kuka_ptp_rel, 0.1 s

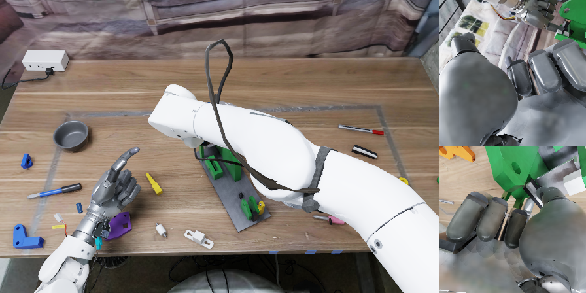R joints 30 23 -129 -33 100 -70 -33, 622 11 97, 1 0 -100, -59 81 0, 8, tips -37 -153 232, -37 -172 232, -14 -141 137, 7 -140 130, 21 -146 122. L joints 79 16 -9 -100 -56 8 -29, 473 223 199, 25 -75 61, 79 -21 -57, 60, tips -67 136 221, -67 208 221, -25 149 131, -6 151 126, 10 156 118. Camera 37 28 877, 57 -1 -82, -3 -100 0

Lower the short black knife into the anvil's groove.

R: GRIP(28.5)
R: SET_thumb({thumb_x -0.8, thumb_y 1.2, thumb_z 0.5})
L: GRIP(62.7)
